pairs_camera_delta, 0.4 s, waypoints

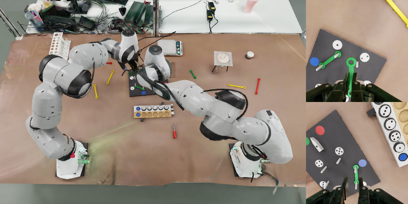R -40 -136 1346, -13 35 93, -42 83 -37, 23. L -127 -209 1419, 1 45 89, -51 -77 39, 9. Camera 1286, 0 -45 -89

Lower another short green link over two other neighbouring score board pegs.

R: position x=+0 y=+0 z=+0 grip=-1 | L: position x=+16 y=-7 z=+41 rotation rx=-0.2 ry=-2.4 rz=-3.8 grip=-8
